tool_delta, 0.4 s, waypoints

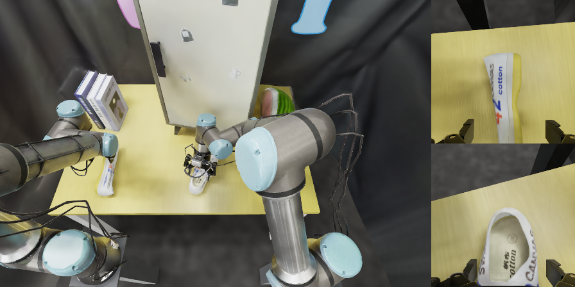R -66 1006 457, -13 93 -34, -95 -2 31, 88. L -489 919 492, -2 99 -10, -100 -1 9, 87. Camera 1053, 1 84 54, 100 -1 0

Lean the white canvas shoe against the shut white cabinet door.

R502500525501511501496 L500500500500500500501
